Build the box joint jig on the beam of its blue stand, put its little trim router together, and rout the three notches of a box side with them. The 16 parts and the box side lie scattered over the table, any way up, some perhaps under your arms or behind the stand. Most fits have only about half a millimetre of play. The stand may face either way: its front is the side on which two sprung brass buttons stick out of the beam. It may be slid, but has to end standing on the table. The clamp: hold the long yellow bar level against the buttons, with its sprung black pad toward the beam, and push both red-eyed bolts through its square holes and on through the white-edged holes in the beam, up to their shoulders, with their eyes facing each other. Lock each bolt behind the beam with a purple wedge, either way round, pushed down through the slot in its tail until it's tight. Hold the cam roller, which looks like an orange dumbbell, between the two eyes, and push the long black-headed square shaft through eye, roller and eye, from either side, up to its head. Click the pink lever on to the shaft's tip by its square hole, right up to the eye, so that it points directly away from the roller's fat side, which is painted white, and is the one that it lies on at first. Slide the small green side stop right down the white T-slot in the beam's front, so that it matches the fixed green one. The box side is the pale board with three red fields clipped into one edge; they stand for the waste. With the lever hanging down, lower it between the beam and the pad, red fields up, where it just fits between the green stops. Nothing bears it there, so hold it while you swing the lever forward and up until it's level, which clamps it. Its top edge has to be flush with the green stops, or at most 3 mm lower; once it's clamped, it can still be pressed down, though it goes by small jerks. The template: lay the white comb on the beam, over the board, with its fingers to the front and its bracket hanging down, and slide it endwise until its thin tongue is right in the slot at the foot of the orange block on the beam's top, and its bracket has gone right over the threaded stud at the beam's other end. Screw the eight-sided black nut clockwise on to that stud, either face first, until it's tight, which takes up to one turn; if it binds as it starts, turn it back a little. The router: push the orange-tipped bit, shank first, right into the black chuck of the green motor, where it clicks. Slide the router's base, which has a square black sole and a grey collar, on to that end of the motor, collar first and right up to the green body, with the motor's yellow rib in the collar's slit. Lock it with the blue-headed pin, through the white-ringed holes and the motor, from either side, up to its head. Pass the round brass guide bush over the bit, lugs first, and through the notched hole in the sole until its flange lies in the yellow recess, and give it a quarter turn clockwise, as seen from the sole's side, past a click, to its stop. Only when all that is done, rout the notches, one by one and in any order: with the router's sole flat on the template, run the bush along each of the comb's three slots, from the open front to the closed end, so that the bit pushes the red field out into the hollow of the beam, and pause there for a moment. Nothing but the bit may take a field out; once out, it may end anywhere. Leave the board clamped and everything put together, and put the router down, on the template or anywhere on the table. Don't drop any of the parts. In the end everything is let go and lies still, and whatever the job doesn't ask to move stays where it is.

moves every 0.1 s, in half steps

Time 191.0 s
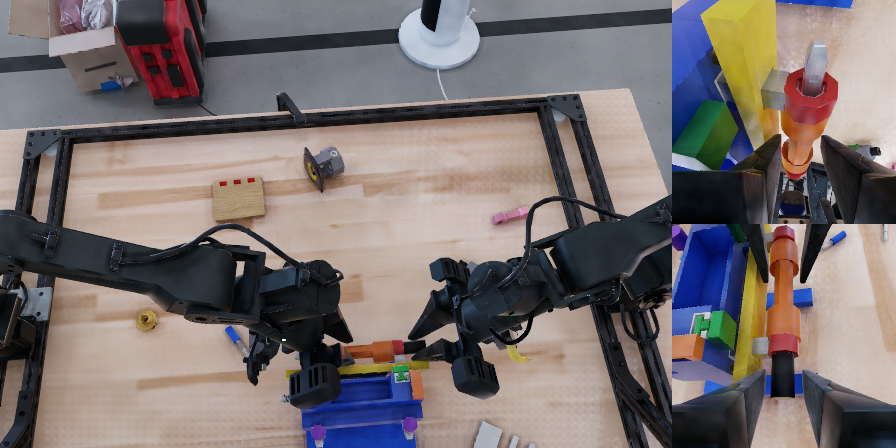C564 R522699302430569480492520598026 L502698301560580488492520598027

R525476508
R531482535503508490500
R529490561506518480500
R520516598507530464500 L490484501
R514538622506540454500 L480474504
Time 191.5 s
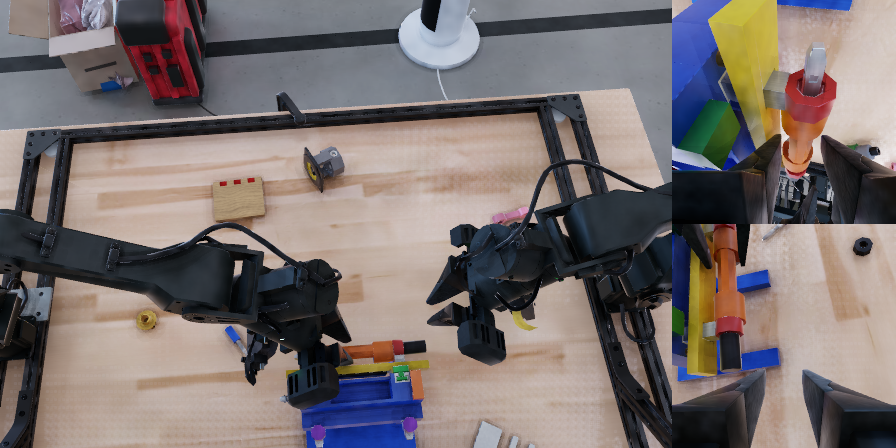C564 R529697317441580492511517598026 L501696301559580488492520598027

R521548630500546448500 L486466519494488499500
R532548625495544445500 L499462534486478497500
R546542620486546447500 L534474555474460494500
R557536615482548448500 L562490569467448491500
R568528602476550450500 L576504581463442489500
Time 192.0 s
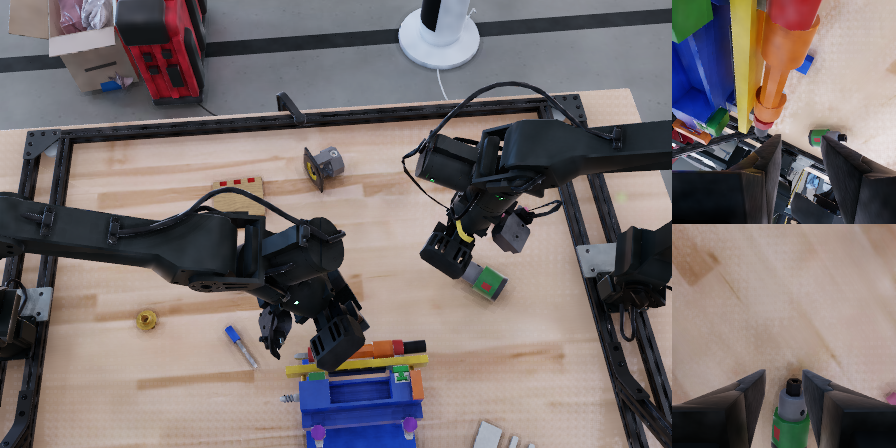C564 R539707348482598500555510583026 L508691312566575492466538586027

R576524595472550451500 L573508582461444489500
R582514579468550455500 L571510588459446487500
R584510569465550459500 L567514592459446487500
R583502559461550465500 L562516598459446485500
R586496549457550466500 L556516599459448485500
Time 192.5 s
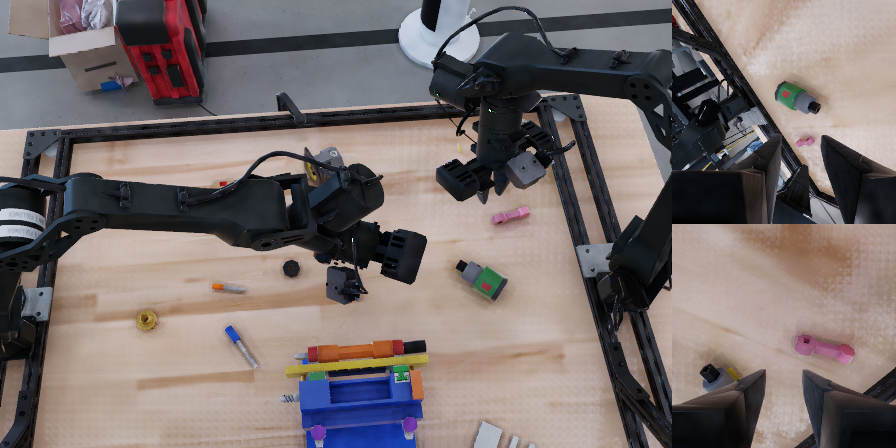C564 R559709366511595470588504547026 L525695335575566502440567543027

R572508532462542475500 L549520605457448482500
R557524515469534483500 L545522606457450482500
R530538497485518493500 L534520593463458483500
R511542489496504498500 L525520580469464485500
R503526490 L517516562477474488500
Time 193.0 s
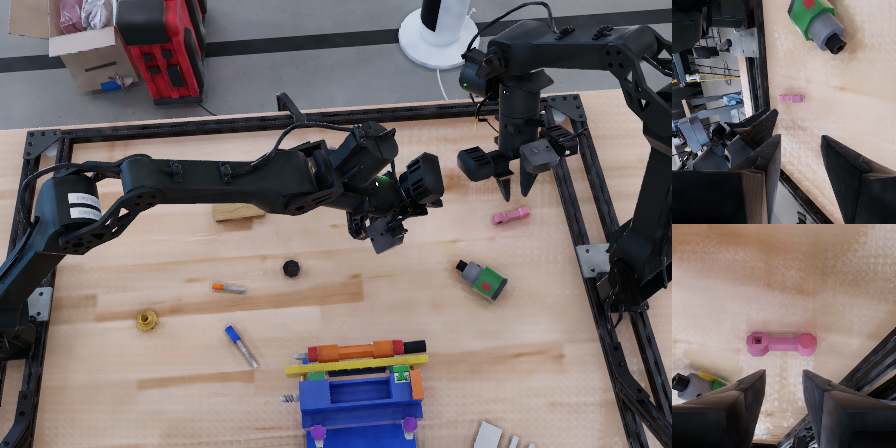C564 R569716368513587453595502530026 L534701358580558512442581496027

R500510498 L510512547483480491500
R502500498 L504504524490490495500
L501500510
hold
hold
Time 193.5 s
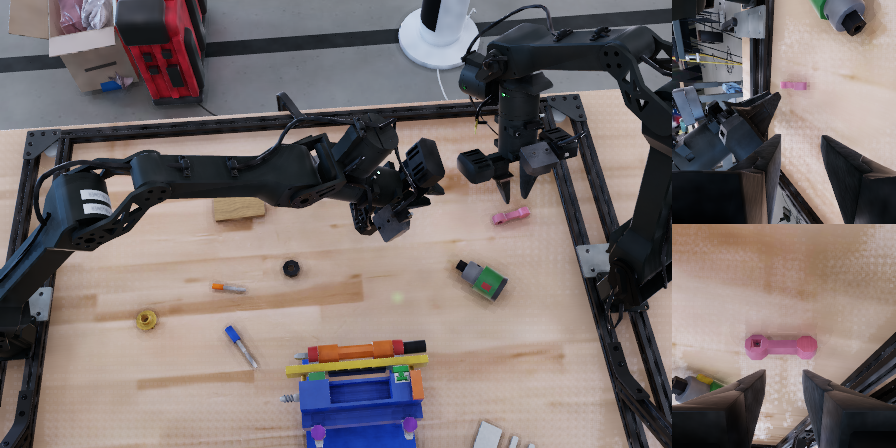C564 R569717368513587452595502530026 L535702362581556514445583488027

hold
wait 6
R498500500500500500540
R498500502500500500540
R500500500498500500539
R500500500500500500520
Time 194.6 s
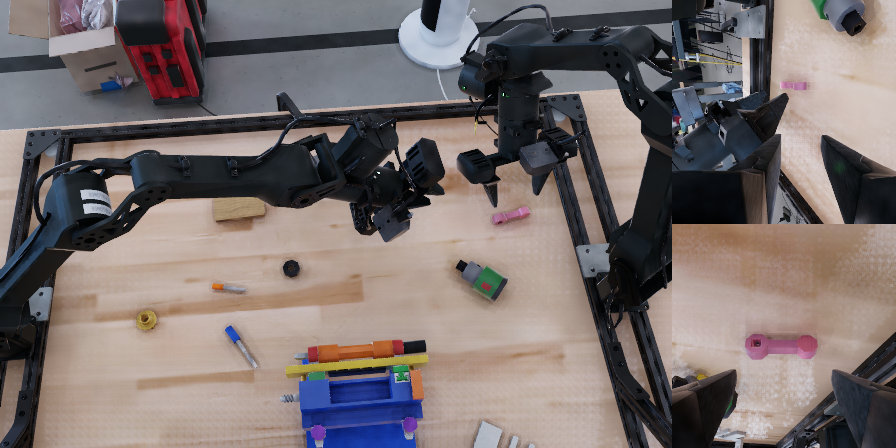C564 R569716368514587452595502530073 L535702362581556514445582488028

R500500500500500500509
hold
hold
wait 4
R500508498
R502514496
